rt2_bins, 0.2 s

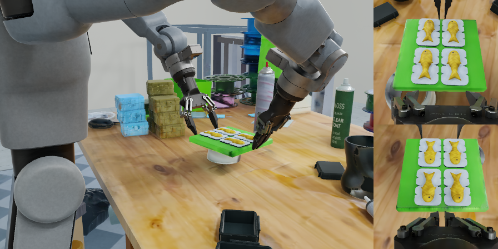R 495 -143 96, -14 49 -86, 96 27 0, 10. L 444 31 92, 15 -52 -84, -96 -29 1, 81. Camera -40 -910 413, 39 88 -27, 91 -41 -1

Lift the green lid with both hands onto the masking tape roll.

0 132 137 128 128 128 128 231 133 136 128 128 128 128 58
